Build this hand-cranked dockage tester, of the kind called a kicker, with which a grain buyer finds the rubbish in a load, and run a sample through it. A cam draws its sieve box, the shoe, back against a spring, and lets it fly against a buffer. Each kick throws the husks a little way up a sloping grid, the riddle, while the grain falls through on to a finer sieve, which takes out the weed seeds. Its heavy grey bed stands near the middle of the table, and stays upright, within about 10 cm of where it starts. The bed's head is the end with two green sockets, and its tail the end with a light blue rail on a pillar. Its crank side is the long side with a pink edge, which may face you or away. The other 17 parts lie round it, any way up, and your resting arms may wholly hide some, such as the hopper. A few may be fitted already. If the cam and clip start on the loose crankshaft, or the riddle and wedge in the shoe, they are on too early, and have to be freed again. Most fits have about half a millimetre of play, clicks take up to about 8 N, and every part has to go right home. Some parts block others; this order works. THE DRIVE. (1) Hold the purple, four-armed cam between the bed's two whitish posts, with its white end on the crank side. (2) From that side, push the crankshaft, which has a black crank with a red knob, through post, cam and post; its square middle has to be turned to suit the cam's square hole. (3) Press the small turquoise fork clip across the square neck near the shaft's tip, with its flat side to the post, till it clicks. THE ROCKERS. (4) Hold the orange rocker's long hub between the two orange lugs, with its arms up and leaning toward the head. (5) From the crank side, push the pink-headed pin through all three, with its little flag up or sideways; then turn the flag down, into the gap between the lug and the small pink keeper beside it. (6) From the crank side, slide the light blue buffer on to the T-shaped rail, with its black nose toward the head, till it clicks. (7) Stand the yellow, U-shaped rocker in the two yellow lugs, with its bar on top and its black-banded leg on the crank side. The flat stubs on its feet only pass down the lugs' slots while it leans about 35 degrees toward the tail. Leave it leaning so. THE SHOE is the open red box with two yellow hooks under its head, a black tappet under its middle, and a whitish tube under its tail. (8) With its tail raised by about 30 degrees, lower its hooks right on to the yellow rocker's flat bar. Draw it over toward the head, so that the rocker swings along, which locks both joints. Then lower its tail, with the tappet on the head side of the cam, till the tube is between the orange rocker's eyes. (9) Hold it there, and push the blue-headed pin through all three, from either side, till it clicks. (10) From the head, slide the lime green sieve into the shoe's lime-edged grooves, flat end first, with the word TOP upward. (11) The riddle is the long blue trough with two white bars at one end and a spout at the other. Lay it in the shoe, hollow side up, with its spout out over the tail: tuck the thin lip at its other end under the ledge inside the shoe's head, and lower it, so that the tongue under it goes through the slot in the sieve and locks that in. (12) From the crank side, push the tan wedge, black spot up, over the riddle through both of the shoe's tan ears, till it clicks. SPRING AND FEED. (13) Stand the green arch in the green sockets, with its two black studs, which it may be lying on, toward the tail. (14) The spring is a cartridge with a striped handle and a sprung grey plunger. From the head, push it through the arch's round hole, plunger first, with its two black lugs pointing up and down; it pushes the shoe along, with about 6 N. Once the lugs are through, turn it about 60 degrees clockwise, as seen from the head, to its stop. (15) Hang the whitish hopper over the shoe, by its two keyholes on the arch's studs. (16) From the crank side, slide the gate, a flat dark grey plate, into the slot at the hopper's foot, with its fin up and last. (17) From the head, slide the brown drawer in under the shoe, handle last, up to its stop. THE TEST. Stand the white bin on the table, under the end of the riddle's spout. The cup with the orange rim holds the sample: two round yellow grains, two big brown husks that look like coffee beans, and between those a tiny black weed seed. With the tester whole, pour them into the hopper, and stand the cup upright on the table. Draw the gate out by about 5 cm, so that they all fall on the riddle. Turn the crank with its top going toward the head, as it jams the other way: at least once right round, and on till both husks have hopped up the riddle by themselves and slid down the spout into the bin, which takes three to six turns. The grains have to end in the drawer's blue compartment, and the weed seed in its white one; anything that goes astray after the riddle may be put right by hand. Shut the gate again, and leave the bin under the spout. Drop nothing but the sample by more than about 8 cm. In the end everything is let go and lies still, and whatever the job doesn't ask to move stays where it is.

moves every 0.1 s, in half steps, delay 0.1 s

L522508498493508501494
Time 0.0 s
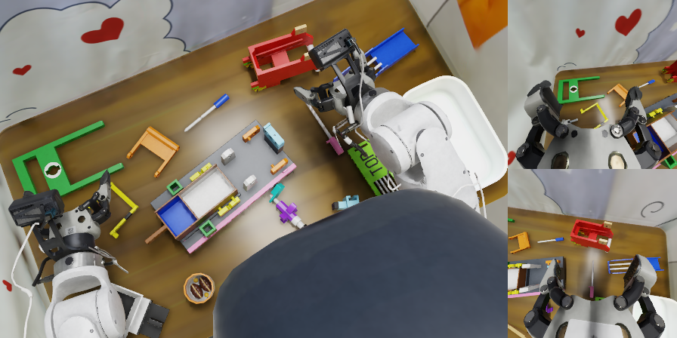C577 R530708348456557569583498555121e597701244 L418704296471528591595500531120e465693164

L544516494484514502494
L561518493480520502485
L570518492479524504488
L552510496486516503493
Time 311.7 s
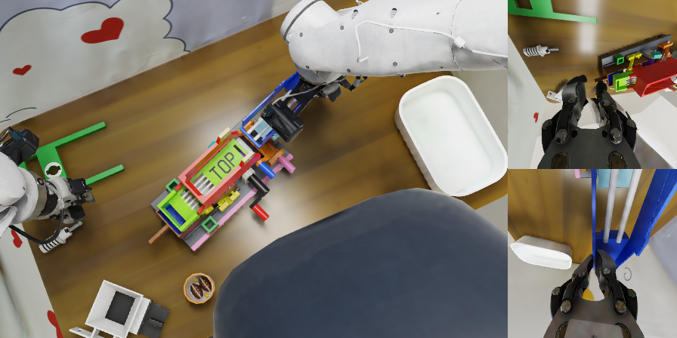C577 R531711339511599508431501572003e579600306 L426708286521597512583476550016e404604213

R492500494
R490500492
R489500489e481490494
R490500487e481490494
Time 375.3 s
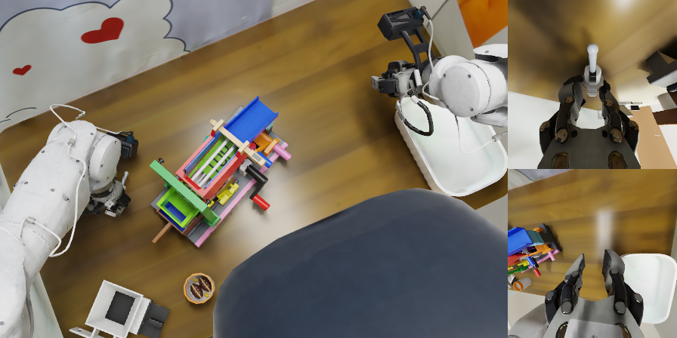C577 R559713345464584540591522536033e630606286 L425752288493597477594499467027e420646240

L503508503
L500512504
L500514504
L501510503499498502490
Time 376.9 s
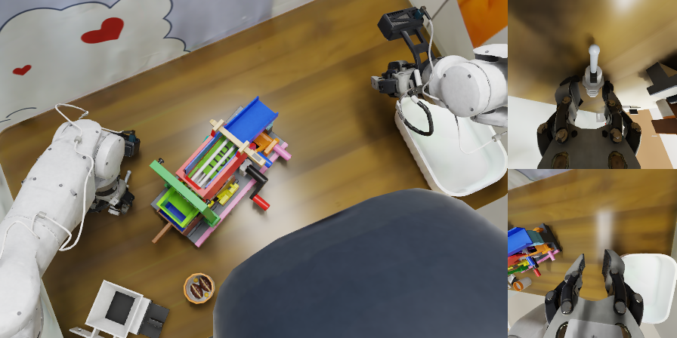C577 R559713345464584540591522536033e630606286 L425755289493597476595499468038e422647242

L500500500503500499500
hold
L498496499512500496500
L497492501522500494500
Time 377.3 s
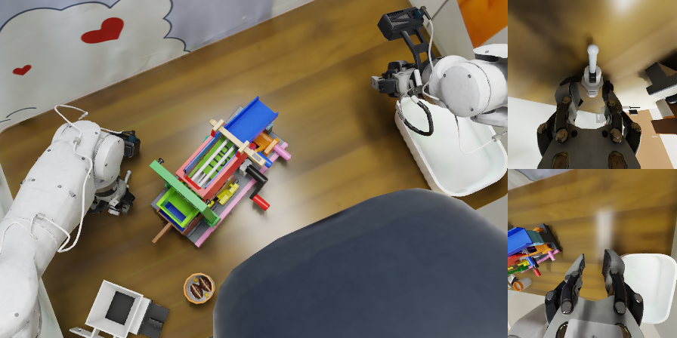C577 R559713345464584540591522536033e630606286 L426755289494598479595499468038e420646240

L499488497530500491500
L504486502536502487500
L504486500536502487500
L503488499536500487500
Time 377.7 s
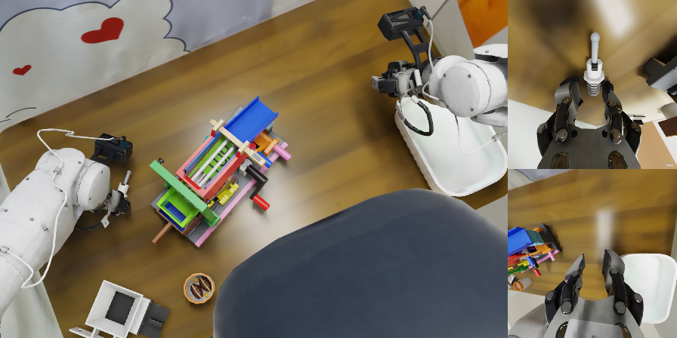C577 R559713345464584540591522536033e630606286 L425753290499600498595500468038e411642231

L505492498536500487500
L502496494536500487500
L505498493536500487500
L505498493536500487500
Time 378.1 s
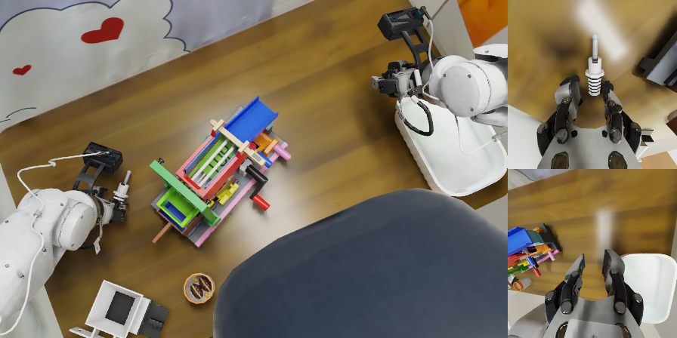C577 R559713345464584540591522536033e630606286 L425752291508597525595501467038e403640217

L504498495536500487500
L503498493534500486500
L503498493533500488500
L503500493533500488500
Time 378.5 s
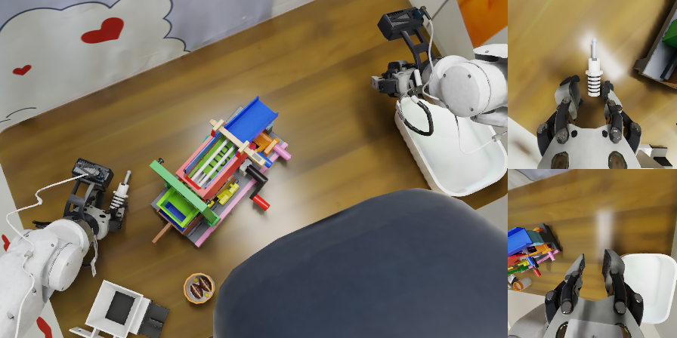C577 R559713345464584540591522536033e630606286 L425751291517584552594501467038e400642204

L503500493526500489500
L497502492520498493500
L497500497510498496500
L498502495
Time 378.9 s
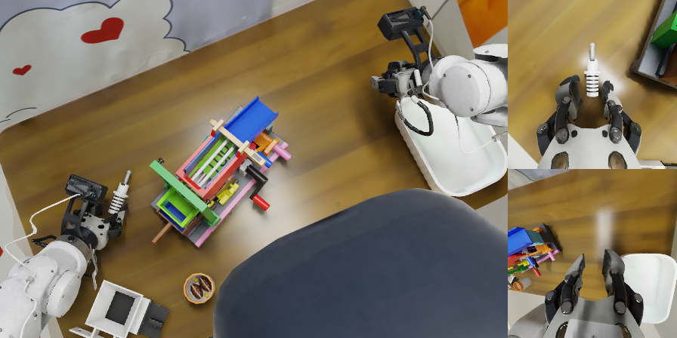C577 R559713345464584540591522536033e630606286 L426751291523572566595500467038e400644199

hold
hold
hold
hold
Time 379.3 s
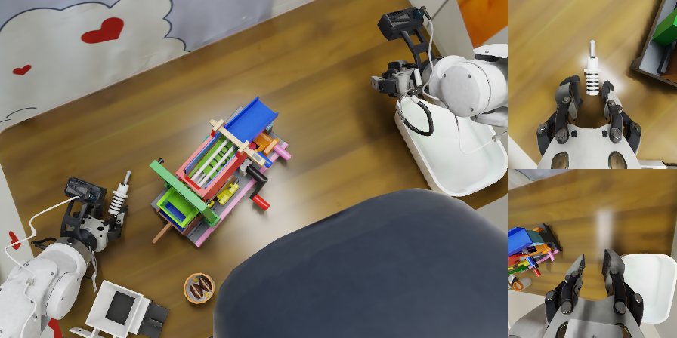C577 R559713345464584540591522536033e630606286 L426751290523572566595500468038e400645199

hold
hold
hold
hold
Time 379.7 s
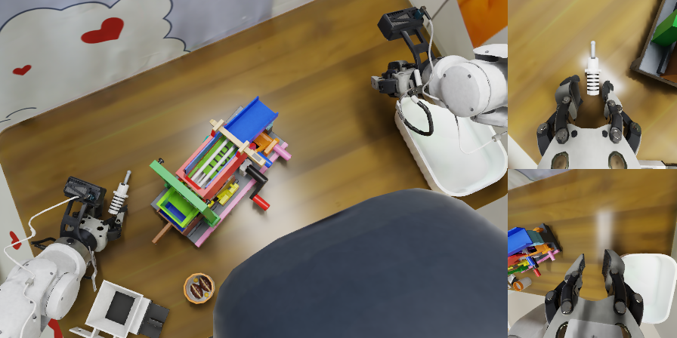C577 R559713345464584540591522536033e630606286 L426751290523571566595500468038e400645199

hold
hold
hold
hold
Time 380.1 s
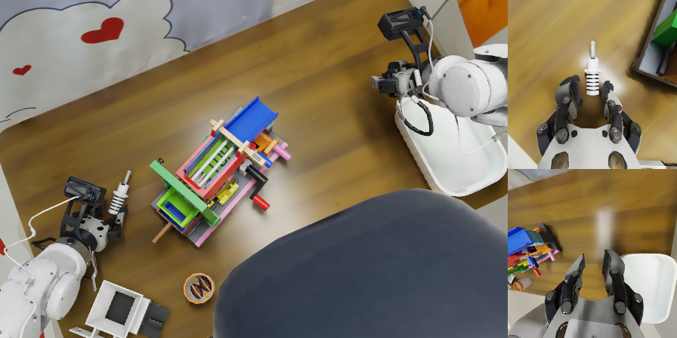C577 R559713345464584540591522536033e630606286 L426751290523571566595500468038e400645199

hold
hold
hold
hold
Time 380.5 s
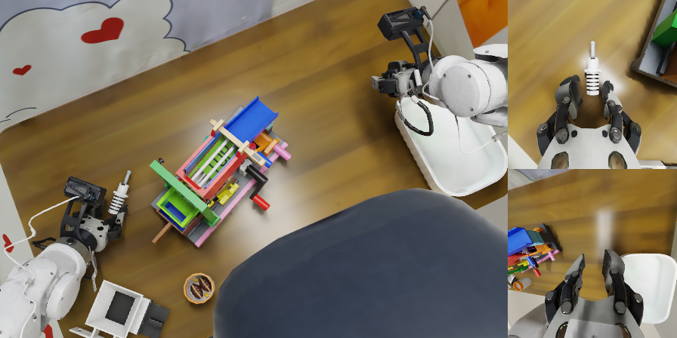C577 R559713345464584540591522536033e630606286 L426751290523571566595500468038e400645199

hold
hold
hold
hold
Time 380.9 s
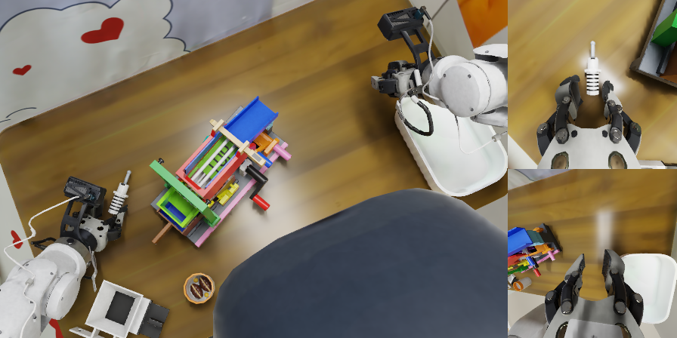C577 R559713345464584540591522536033e630606286 L426751290523571566595500468038e400645199

hold
hold
hold
hold
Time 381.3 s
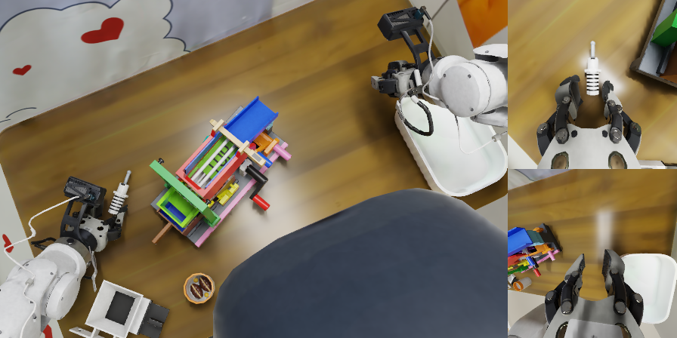C577 R559713345464584540591522536033e630606286 L426751290523571566595500468038e400645199

hold
hold
hold
hold
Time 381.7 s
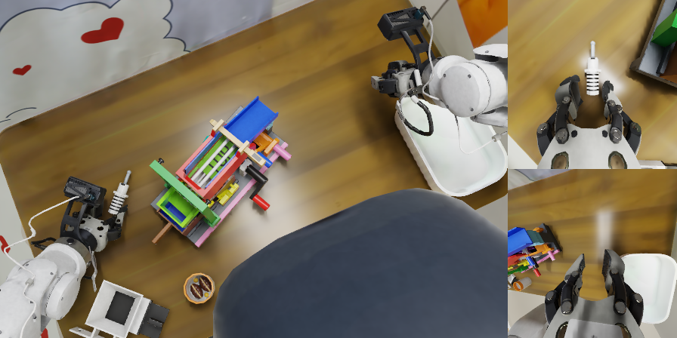C577 R559713345464584540591522536033e630606286 L426751290523571566595500468038e400645199

hold
hold
hold
hold
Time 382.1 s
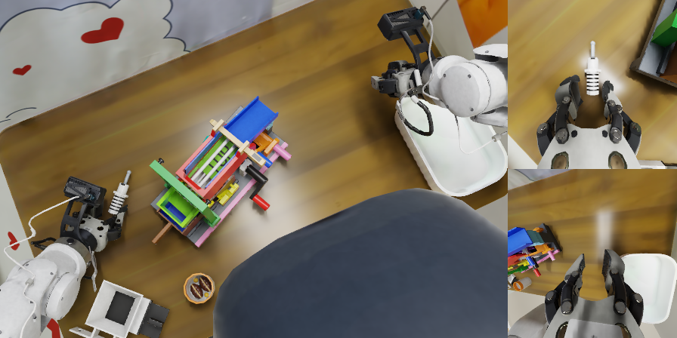C577 R559713345464584540591522536033e630606286 L426751290523571566595500468038e400645199

hold
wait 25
L502506501
L504512502499502502500
L504516502
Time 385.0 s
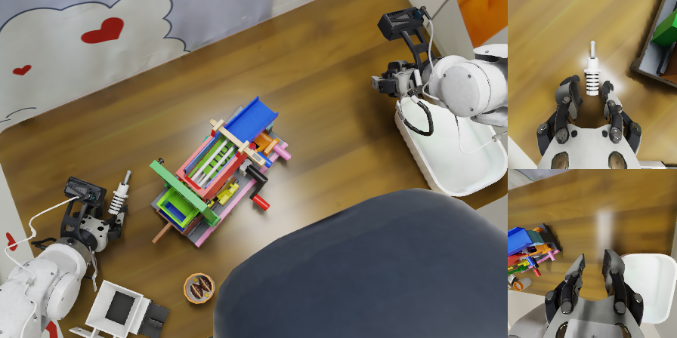C577 R559713345464584540591522536033e630606286 L426752291523571566595500468038e400645199

L502510501
L499506497
L499504497500502500462
L499504497500502500462
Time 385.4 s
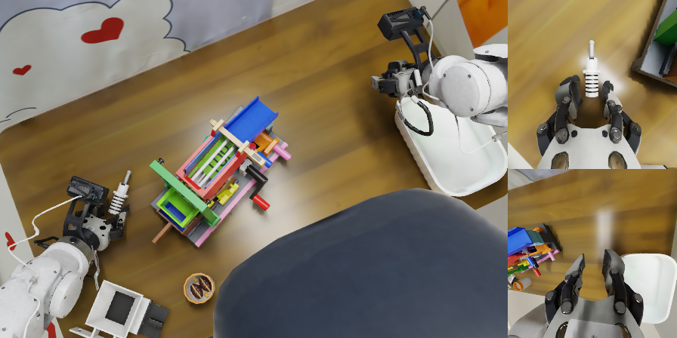C577 R559713345464584540591522536033e630606286 L426753291523571566595500467038e400646200

L499504497499500502476
L499504497499500502478
L502504496500502500478
L502504496498502499478
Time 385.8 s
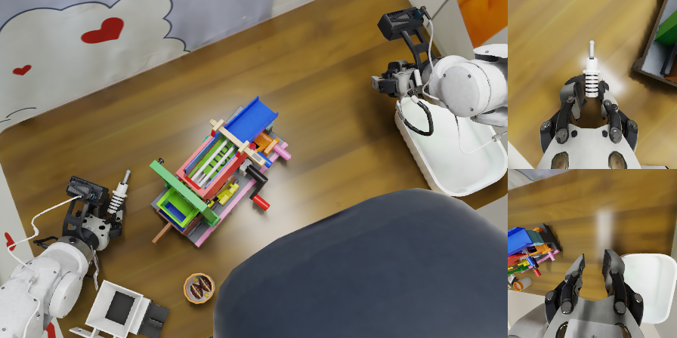C577 R559713345464584540591522536033e630606286 L426753291523571567594501467023e400646200

L502504496
L502502496
L502502496
L502502496
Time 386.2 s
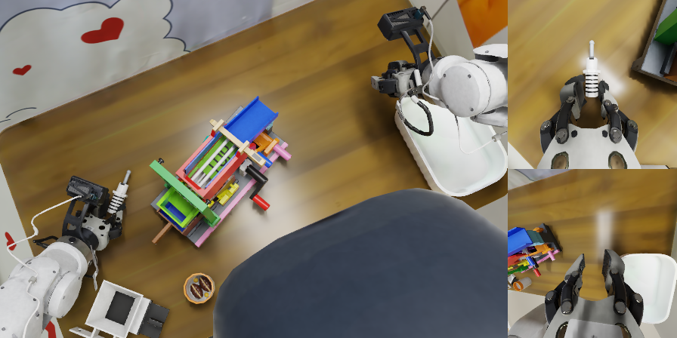C577 R559713345464584540591522536033e630606286 L426753291523571566594500467023e400645199

L501502498
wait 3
L504480495
L505458493
L513424495502506501490
L519404495501510503490
L532394490501514503490
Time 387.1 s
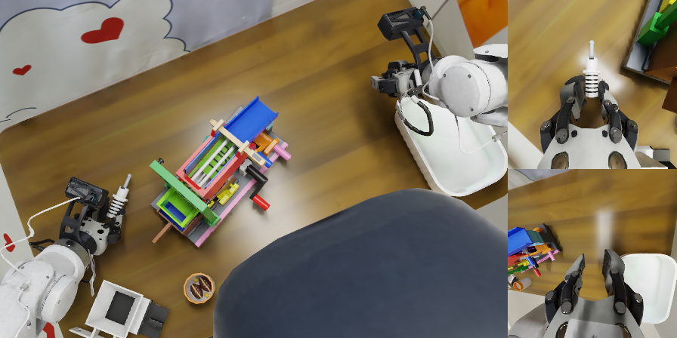C577 R559713345464584540591522536033e630606286 L428744287525574563593500464023e399640194

L543392485502516501490
L555400477502522501490
L564410470501526503490
L568422466498528504490
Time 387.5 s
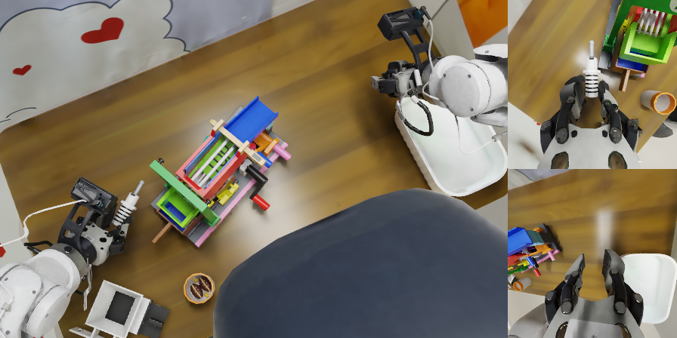C577 R559713345464584540591522536033e630606286 L438727281532576557587500451023e398632184

L571426465498528504490
L556438474501522503490
L544448484501518503490
L519468495502508501490
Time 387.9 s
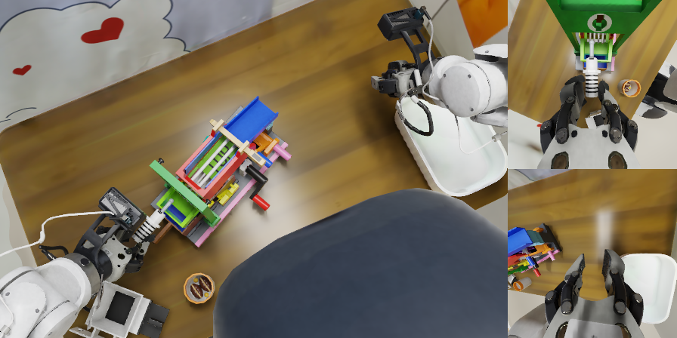C577 R559713345464584540591522536033e630606286 L451715273540579547577499436023e398628179

L506482507
L499492508
L500492506
L500492506
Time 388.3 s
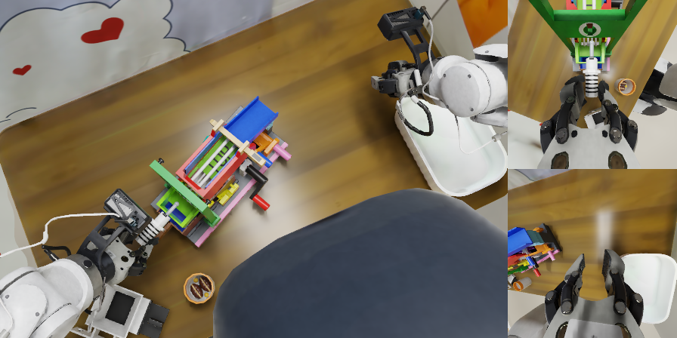C577 R559713345464584540591522536033e630606286 L453713272541579546575499434023e398628178

L500492506
L500494506
L500496504
hold
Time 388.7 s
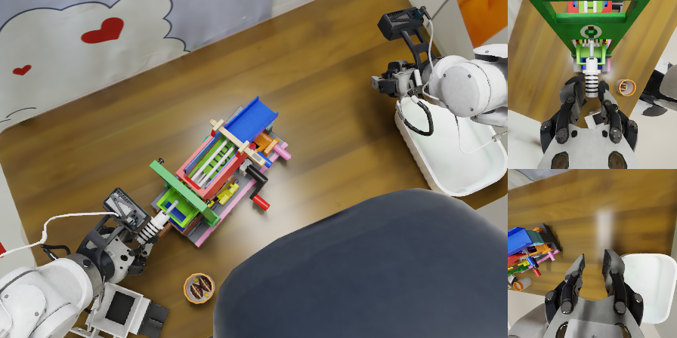C577 R559713345464584540591522536033e630606286 L453712273541578547576500435023e398628178

hold
hold
hold
hold
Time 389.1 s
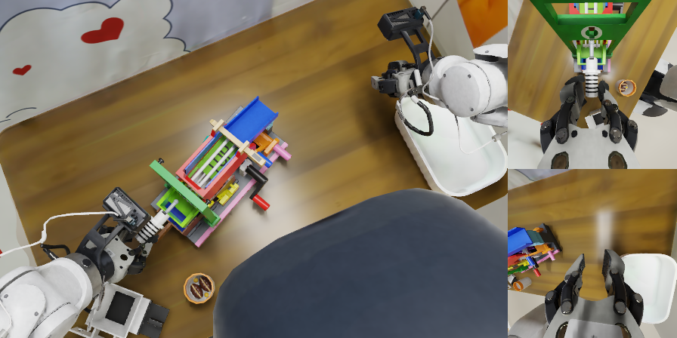C577 R559713345464584540591522536033e630606286 L453712273541578547576500435023e398628178

hold
hold
hold
hold
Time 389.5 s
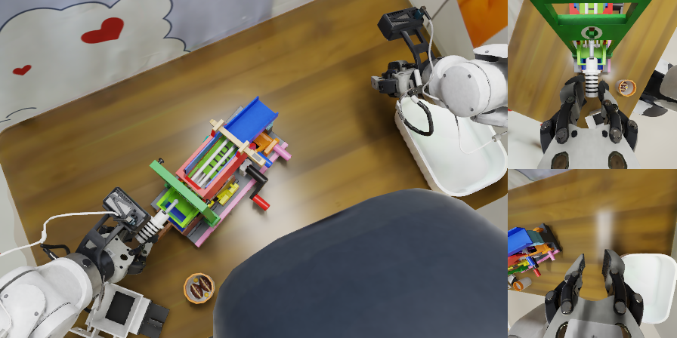C577 R559713345464584540591522536033e630606286 L453712273541578547576500435023e398628178

hold
hold
hold
hold
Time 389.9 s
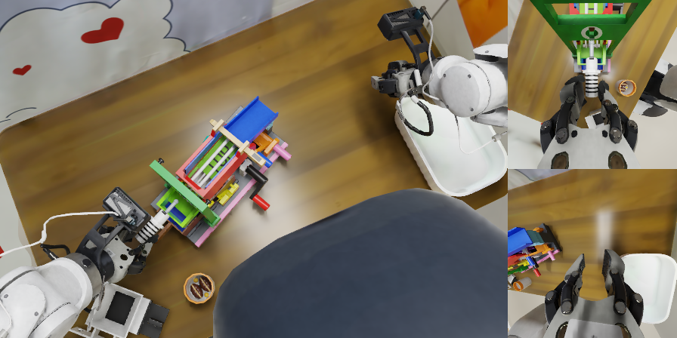C577 R559713345464584540591522536033e630606286 L453712273541578547576500435023e398628178

hold
hold
hold
hold
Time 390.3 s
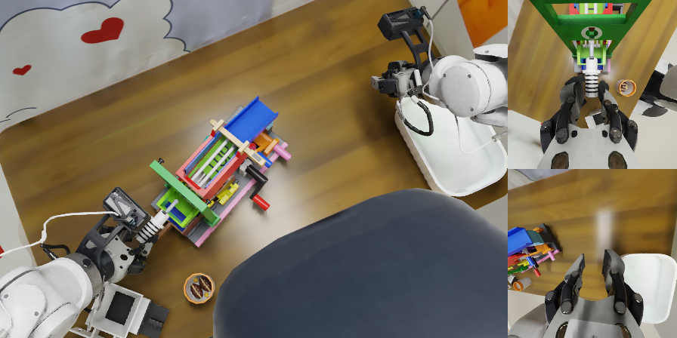C577 R559713345464584540591522536033e630606286 L453712273541578547576500435023e398628178

hold
hold
hold
hold
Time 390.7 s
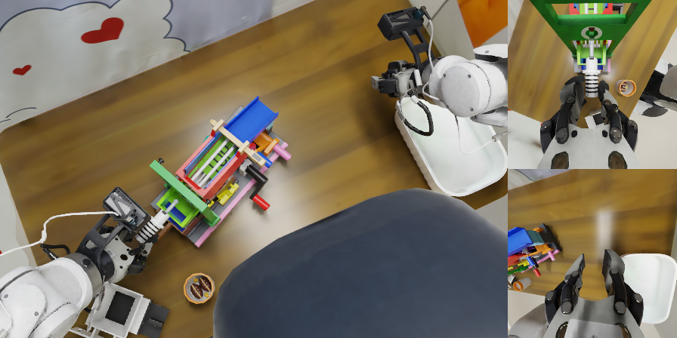C577 R559713345464584540591522536033e630606286 L453712273541578547576500435023e398628178

hold
hold
hold
hold
hold
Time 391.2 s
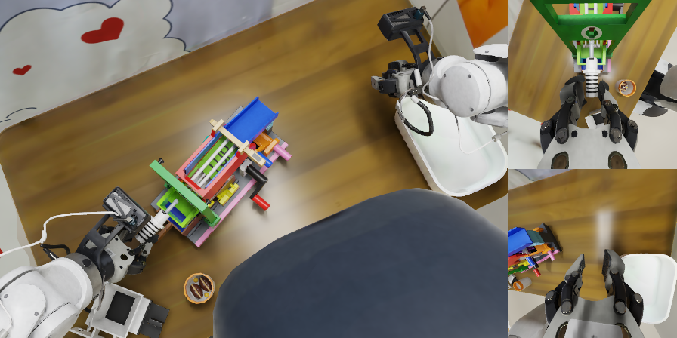C577 R559713345464584540591522536033e630606286 L453712273541578547576500435023e398628178

hold
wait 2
L503498503
L508496508503500499490
L509498510
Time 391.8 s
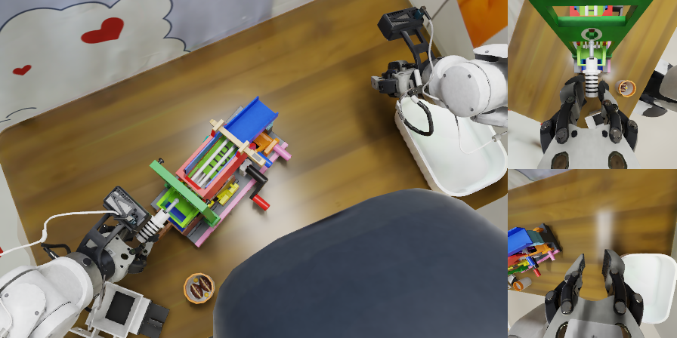C577 R559713345464584540591522536033e630606286 L453712273541578547576500435023e398628178

L509500510
L506502507
L504502506
L503504508
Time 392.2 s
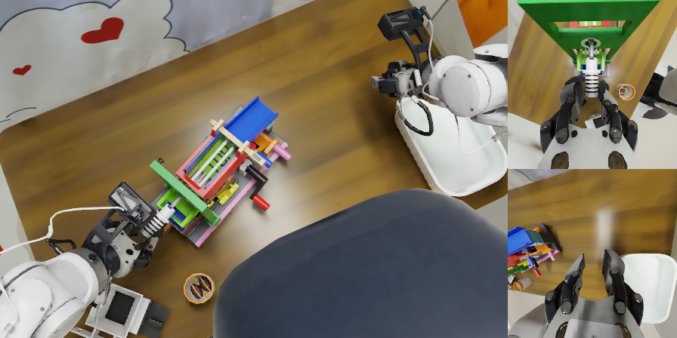C577 R559713345464584540591522536033e630606286 L455711275542577549575501434023e398628180

L503504508
L503504508
L505502509
L502502505
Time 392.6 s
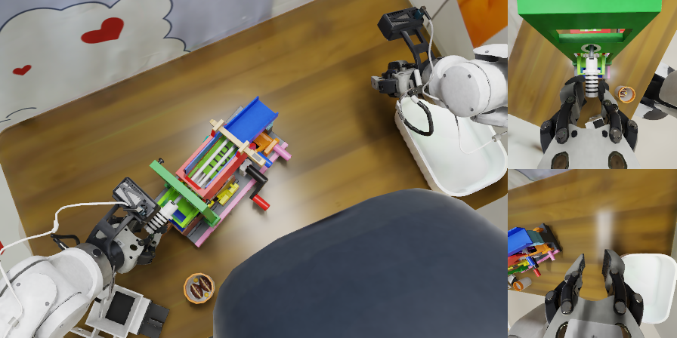C577 R559713345464584540591522536033e630606286 L457711277542577549575501434023e398628183

L501502507
L504504510
L503504508
L504504506
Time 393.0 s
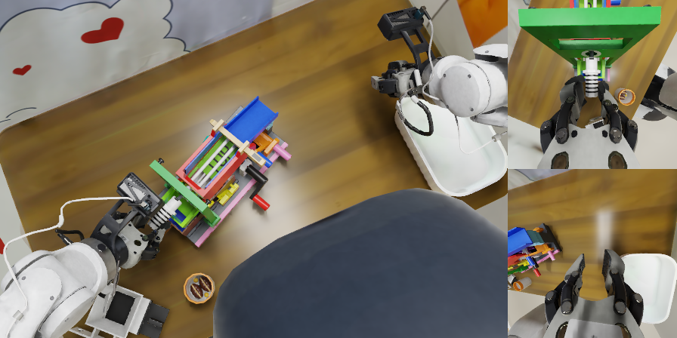C577 R559713345464584540591522536033e630606286 L458711279542577548575501434023e397629185

L505502509
L505500509
L500502504
hold
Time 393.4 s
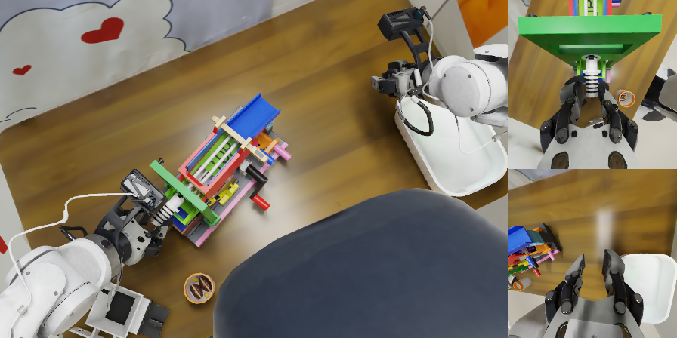C577 R559713345464584540591522536033e630606286 L459711280541577548576501434023e397629187

hold
hold
L501502503
L505500504
L507500505
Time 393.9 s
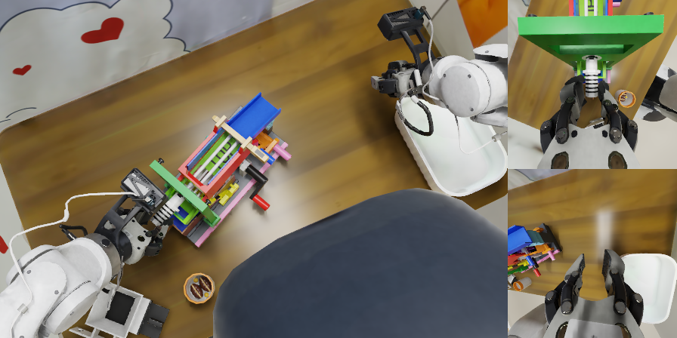C577 R559713345464584540591522536033e630606286 L459711281541577548576501435023e397629188

L507500505
L506500507
L506500507
L506500507
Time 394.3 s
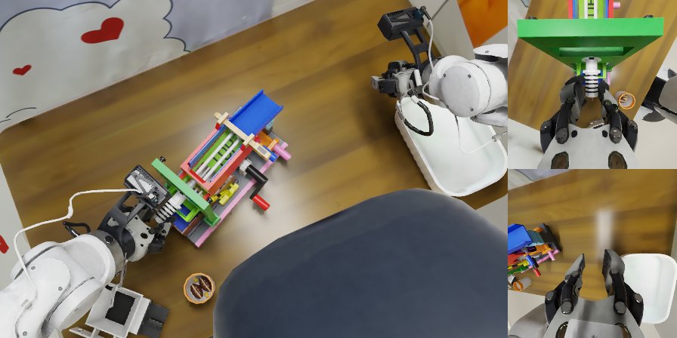C577 R559713345464584540591522536033e630606286 L460712282541577548576501435023e397629190

L506498507
L505498504
L503498503
hold
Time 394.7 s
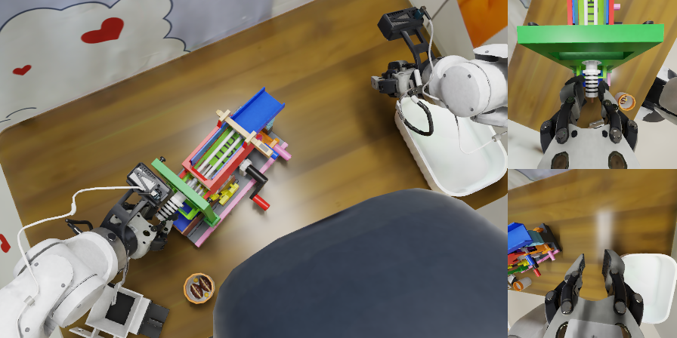C577 R559713345464584540591522536033e630606286 L461712282541577548576501435023e397629191

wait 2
L505496504
L508494508499500502490
L511494511
L512496514
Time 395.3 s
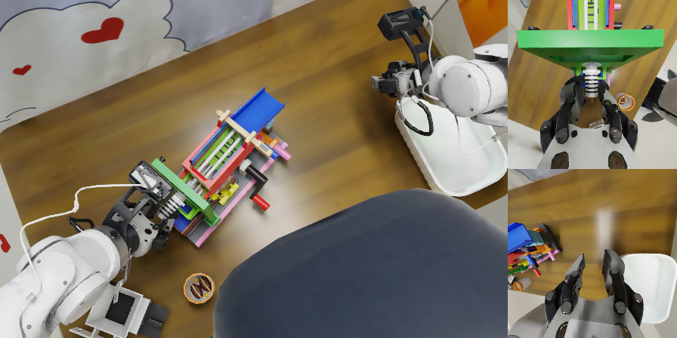C577 R559713345464584540591522536033e630606286 L462712283540578548576501435023e397630192

L511496511
L509496510
L509496510
L509496510
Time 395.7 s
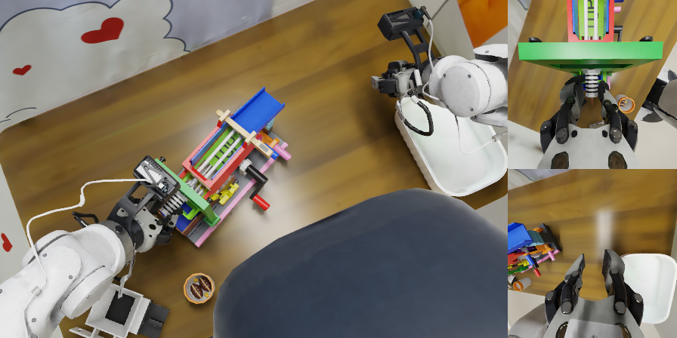C577 R559713345464584540591522536033e630606286 L463712285540578548576501435023e397630195

L509496510
L500500500500500500490
L500500500
hold
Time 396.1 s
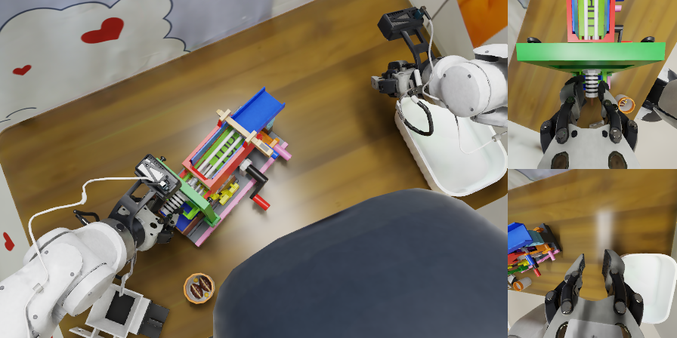C577 R559713345464584540591522536033e630606286 L463712285540579547576500435023e397630196

hold
hold
hold
hold
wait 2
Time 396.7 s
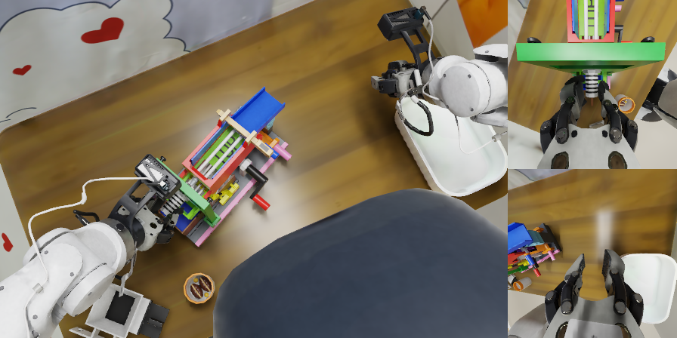C577 R559713345464584540591522536033e630606286 L463712285540579547576500435023e397630196

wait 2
L502498501512500514490
L501498503522500526490
L502498501525500528490
L502500501527500529490
L502500501527500529490
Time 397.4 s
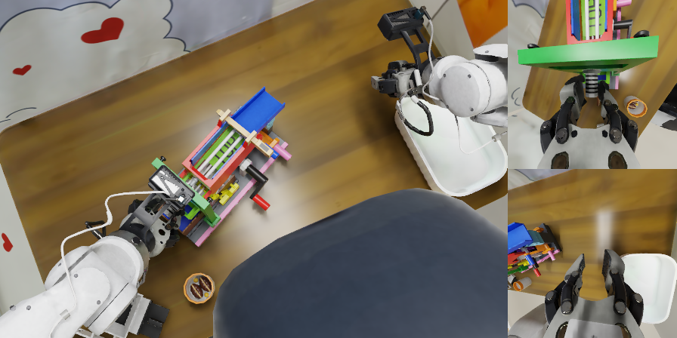C577 R559713345464584540591522536033e630606286 L463712285526577558574523437023e397631196

L502500501526500530490
L502498501526500530490
L502498501527502529490
L502500501525502528490
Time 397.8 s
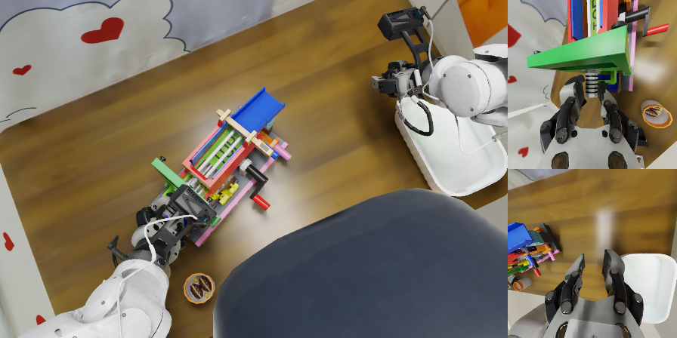C577 R559713345464584540591522536033e630606286 L463711285509568573565551444023e398634201

L502500501524500530490
L503500499526500530490
L503502499527502529490
L504502500525502528490
